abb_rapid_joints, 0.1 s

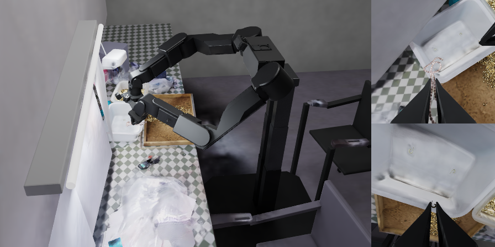R joints -75 29 95 -62 -91 -19 69, 570 -217 102, 4 2 -100, 25 -97 -1, 10. L joints 48 0 -40 65 30 -3 -73, 579 -45 131, 39 -33 -86, -64 -77 0, 9. Camera 503 1569 1216, -9 -82 -56, -99 11 0
T_ROB_R: MoveAbsJ [-75.0,29.1,95.1,-62.4,-90.8,-19.2,69.0], vmax, fine, tool0;
T_ROB_R: g_MoveTo 9.5;
T_ROB_L: MoveAbsJ [47.6,0.0,-40.2,65.2,30.2,-2.9,-72.5], vmax, fine, tool0;
T_ROB_L: g_MoveTo 9.3;

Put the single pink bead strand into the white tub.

T_ROB_R: MoveAbsJ [-74.9,28.9,95.3,-57.7,-90.5,-15.4,67.5], vmax, fine, tool0;
T_ROB_R: g_MoveTo 0.0;
T_ROB_L: MoveAbsJ [51.1,2.0,-43.1,58.4,32.1,-2.8,-67.1], vmax, fine, tool0;
T_ROB_L: g_MoveTo 0.0;
